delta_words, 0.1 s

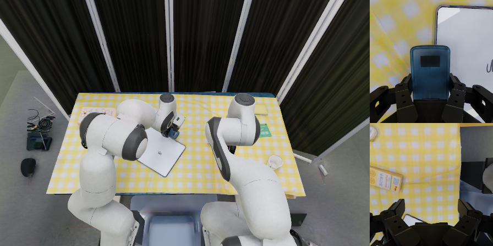R 223 940 466, 1 100 -3, -5 -3 -100, 85. L -62 1181 667, 0 100 0, -48 0 -88, 52. Camera 1243, 2 85 53, 100 -2 0

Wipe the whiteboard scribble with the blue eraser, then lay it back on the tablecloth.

L right 11 down 7 away 22 tipaway 0 close 40
